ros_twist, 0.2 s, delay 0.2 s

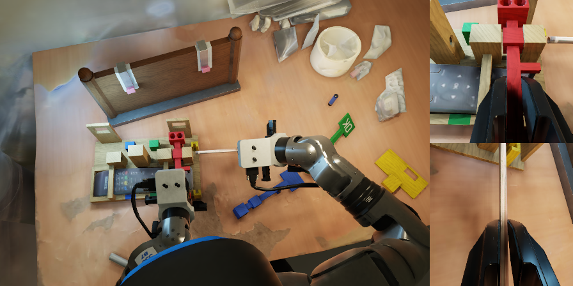R 267 -154 48, 49 51 -70, 87 -31 39, 6. L 264 -10 50, 77 -28 -57, -33 -94 1, 12. Camera 90 -14 687, 32 -14 -94, -40 -92 0

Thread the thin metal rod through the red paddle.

right_twist: {linear: {x: 0.008, y: -0.005, z: 0.008}, angular: {x: 0.02, y: -0.03, z: -0.01}}
right_gripper: {position: 0.001}
left_twist: {linear: {x: 0.000, y: 0.000, z: 0.000}, angular: {x: 0.00, y: 0.00, z: 0.00}}
left_gripper: {position: 0.000}
